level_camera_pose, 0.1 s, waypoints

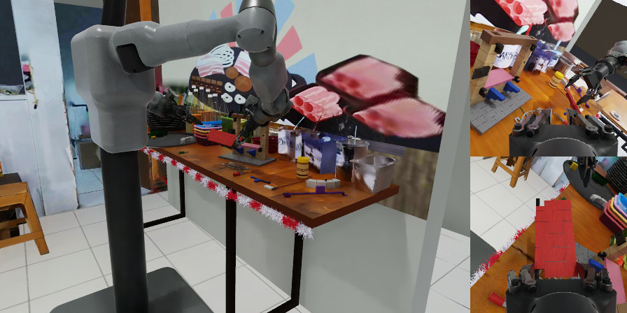R 8 265 1278, -44 63 64, 38 -52 77, 69. L -160 209 1426, 85 29 -45, -27 -50 -82, 26. Camera 399, 0 25 97, 100 -1 0
R502566570456563564538448577069 L460552607585529455473450418026

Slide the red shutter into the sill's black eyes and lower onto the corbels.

R499563574452567557515443581055
